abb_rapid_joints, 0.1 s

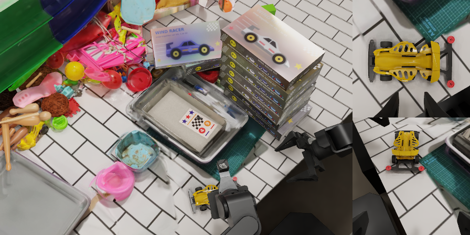R joints -7 48 50 -128 -35 1 36, 263 -77 107, 41 71 -57, 87 -50 0, 92. L joints 47 -42 -90 132 47 60 -64, 312 119 98, 38 -21 -90, -50 -87 -1, 26. Camera 122 459 1151, 38 -34 -86, -67 -74 0
T_ROB_R: MoveAbsJ [-7.4,48.1,49.8,-127.7,-35.1,0.9,36.5], vmax, fine, tool0;
T_ROB_R: g_MoveTo 92.0;
T_ROB_L: MoveAbsJ [46.9,-42.1,-90.1,131.6,47.0,60.1,-64.1], vmax, fine, tool0;
T_ROB_L: g_MoveTo 25.5;

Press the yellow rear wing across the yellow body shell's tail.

T_ROB_R: g_MoveTo 93.1;
T_ROB_L: MoveAbsJ [46.1,-42.1,-89.8,131.5,47.1,60.0,-63.5], vmax, fine, tool0;
T_ROB_L: g_MoveTo 27.1;
